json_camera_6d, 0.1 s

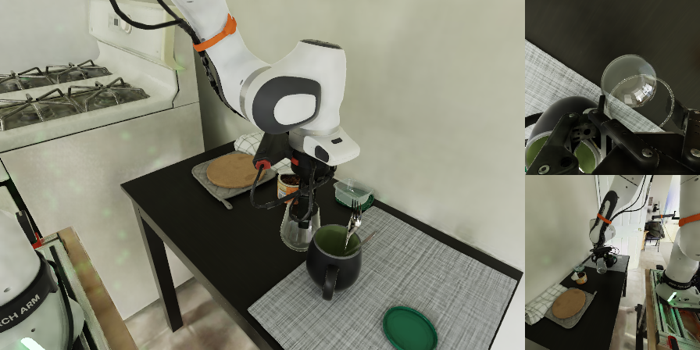R 92 85 658, 0 84 54, 21 -52 83, 75. Camera 520, 1 -84 -54
{"arm": {"position": [0.092, 0.085, 0.658], "rotation": [-0.978, -0.109, 0.179, 0.209, -0.524, 0.826], "gripper": 0.075}}

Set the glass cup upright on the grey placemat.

{"arm": {"position": [0.088, 0.083, 0.662], "rotation": [-0.969, -0.134, 0.206, 0.246, -0.527, 0.813], "gripper": 0.035}}
